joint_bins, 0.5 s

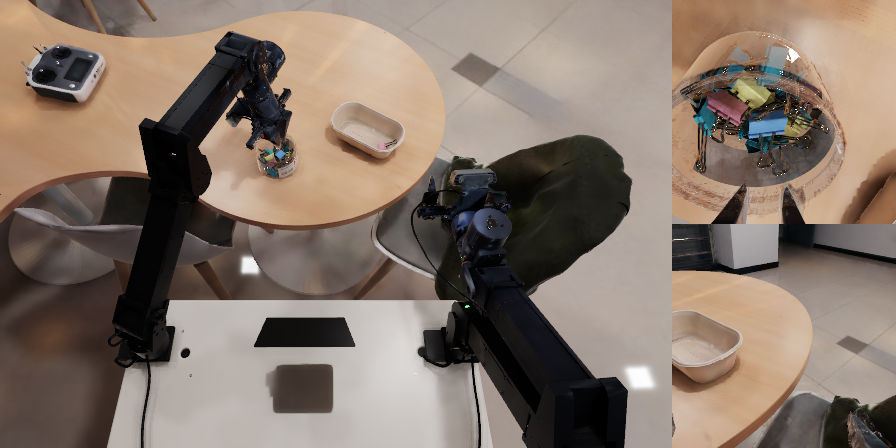R joints 5 38 4 27 3 0, 291 -290 155, 99 4 -15, 4 -100 0, 87. L joints -24 142 144 -86 12 -85, 447 77 88, -2 -21 -98, 89 -45 8, 17. Camera -186 -33 826, 49 -2 -87, 0 -100 3

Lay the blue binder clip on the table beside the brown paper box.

128 128 128 128 128 128 255 126 123 101 150 128 126 51
